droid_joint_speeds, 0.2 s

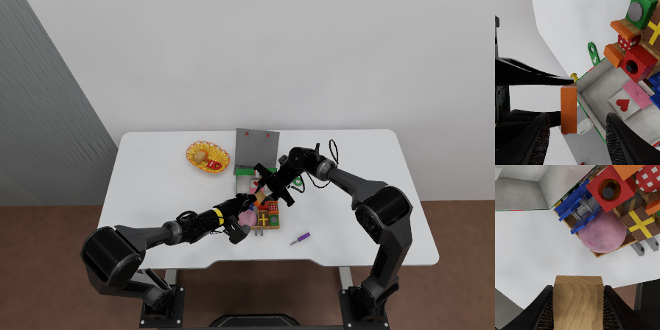R joints 35 103 -75 31 54 56, 288 -1 164, -6 50 -86, -64 -68 -35, 30. L joints -40 81 -23 19 -28 93, 258 40 173, 56 -69 -45, -6 51 -86, 42. Camera -156 42 1027, 54 0 -84, 1 -100 0

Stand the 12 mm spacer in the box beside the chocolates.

[0.00, 0.00, 0.00, 0.00, 0.00, 0.00, 0.82, -0.01, 0.01, 0.00, -0.01, -0.01, 0.01, 0.57]
